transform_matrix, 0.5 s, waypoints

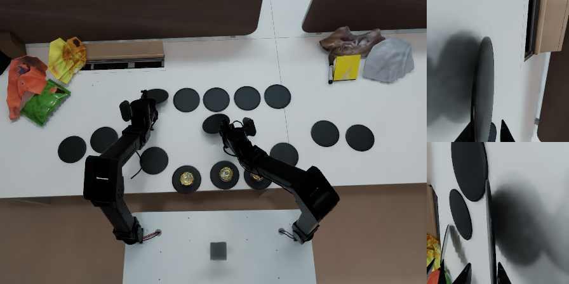R 387 -22 63, 71 40 -58, -51 -28 -82, 18. L 510 253 63, 81 -3 -58, 58 -2 81, 19. Camera 11 1 1098, 30 1 -95, -2 -100 -1
right matrix: 0.486 -0.507 0.712 0.387 -0.874 -0.278 0.398 -0.022 -0.004 -0.816 -0.579 0.063; gripper: 0.018
left matrix: 0.033 0.580 0.814 0.510 0.999 -0.017 -0.029 0.253 -0.003 0.814 -0.580 0.063; gripper: 0.019

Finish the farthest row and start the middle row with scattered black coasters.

right matrix: 0.479 -0.507 0.717 0.388 -0.878 -0.276 0.391 -0.023 -0.001 -0.817 -0.577 0.058; gripper: 0.063
left matrix: 0.024 0.573 0.819 0.510 1.000 -0.014 -0.020 0.253 -0.001 0.819 -0.574 0.060; gripper: 0.064
